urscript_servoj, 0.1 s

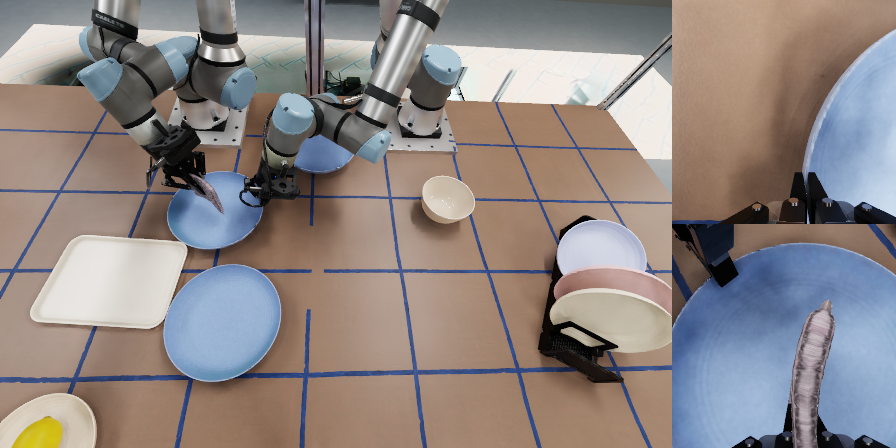R joints 62 -104 150 -138 -67 -88, 351 -294 75, 19 34 -92, 87 -50 0, 6. L joints -127 -117 -117 -20 77 -51, 359 -140 37, 7 -36 -93, 20 -91 36, 4. Camera 813 17 707, -50 6 -87, 2 100 6
servoj([1.0818, -1.8117, 2.6196, -2.4082, -1.1737, -1.5398]) # right
rq_move(238) # right
servoj([-2.2163, -2.0350, -2.0378, -0.3450, 1.3372, -0.8928]) # left
rq_move(245) # left

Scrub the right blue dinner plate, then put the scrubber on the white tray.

servoj([1.0815, -1.8121, 2.6220, -2.4104, -1.1729, -1.5406]) # right
rq_move(254) # right
rq_move(254) # left
